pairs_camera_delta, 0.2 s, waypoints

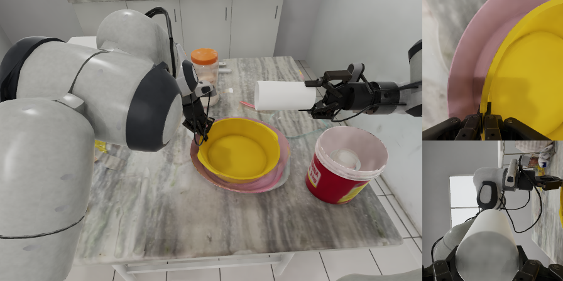R 248 -119 649, -100 0 2, 1 70 71, 73. L -24 -12 919, 31 76 58, 87 1 -49, 4. Camera 717, -1 -70 -72

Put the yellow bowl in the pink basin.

R: position x=+0 y=+0 z=+0 grip=-40 | L: position x=+6 y=-3 z=+1 rotation rx=+0.2 ry=-0.6 rz=-0.8 grip=-4
